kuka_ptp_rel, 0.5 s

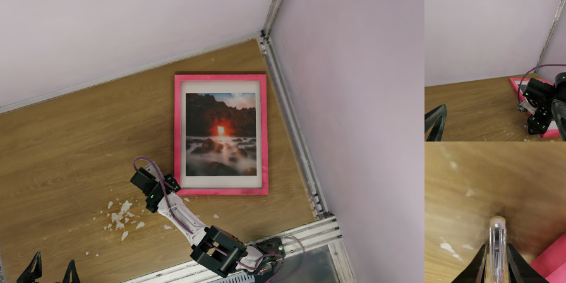R joints 37 117 80 -47 0 17, 321 -69 14, 8 6 -99, 33 -94 -3, 12. L joints -10 22 34 -13 16 -11, 225 213 327, 89 -45 -2, -44 -88 19, 89. Camera 331 -248 1233, 8 -2 -100, -29 -96 0

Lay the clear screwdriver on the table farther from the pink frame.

R: PTP_REL {A1 -3.38, A2 -11.86, A3 -1.42, A4 -11.24, A5 0.64, A6 4.93}
R: GRIP(0.1)
